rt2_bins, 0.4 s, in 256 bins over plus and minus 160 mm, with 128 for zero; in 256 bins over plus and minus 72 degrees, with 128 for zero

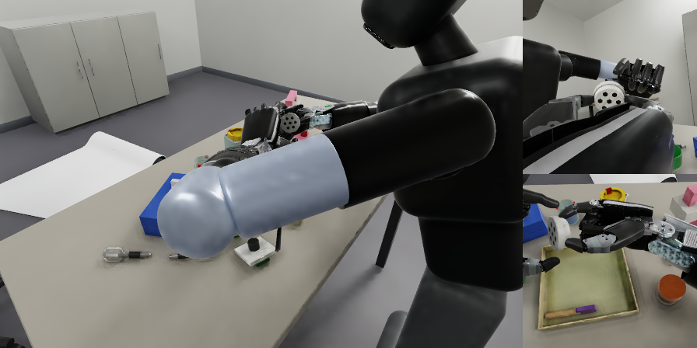R 299 29 198, -43 79 43, 85 51 -9, 38, tips 1 19 144, -8 74 134, -10 40 76, -28 43 76, -45 48 72. L 293 47 205, 1 -98 -19, 51 -16 84, 67, tips -21 -5 143, -11 75 131, 0 49 79, 16 48 69, 34 54 70. Camera -32 591 496, 49 -67 -56, -81 -59 0

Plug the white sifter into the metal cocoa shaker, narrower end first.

0 128 128 128 128 128 128 255 128 128 128 128 128 128 128 128 128 128 128 128 128 128 128 128 126 127 128 128 129 255 128 139 127 128 122 126 128 128 128 128 128 128 128 128 128
